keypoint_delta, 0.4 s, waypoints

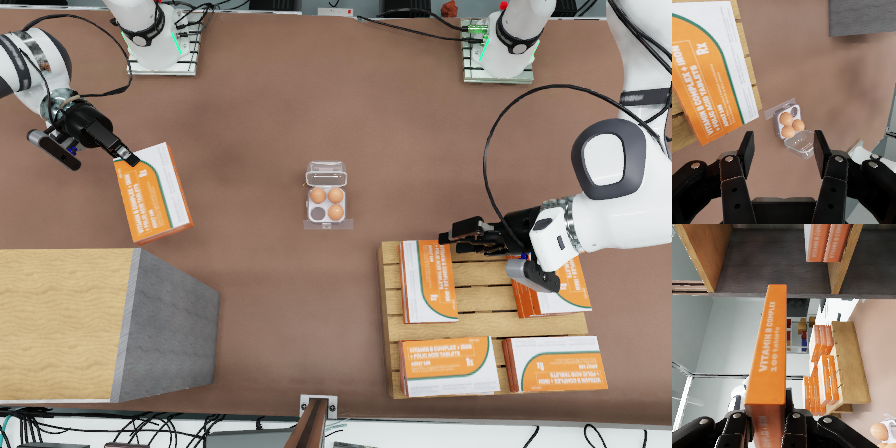R -396 728 368, 79 -2 -61, 0 100 -2, 25. L 223 736 207, -66 74 7, -73 -67 13, 57. Camera 1040, 0 95 32, 100 0 0

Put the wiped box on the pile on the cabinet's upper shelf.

R495512458429525438429476439 L608484445574581442618520452
